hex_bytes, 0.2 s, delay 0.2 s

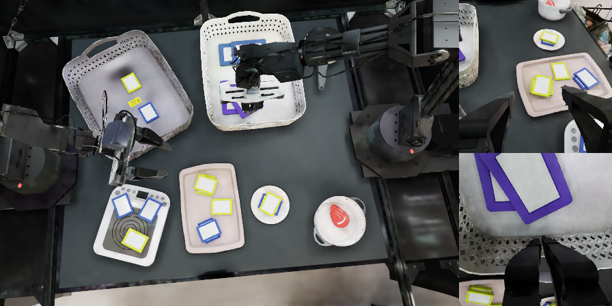R 44 767 338, 1 100 0, 100 -1 9, 0. L -156 698 186, 90 42 -9, -6 -8 -99, 54. Camera 833, -1 96 28, 100 1 0

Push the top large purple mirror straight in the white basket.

7F38018E580D7F6804FFF800800800800800800000
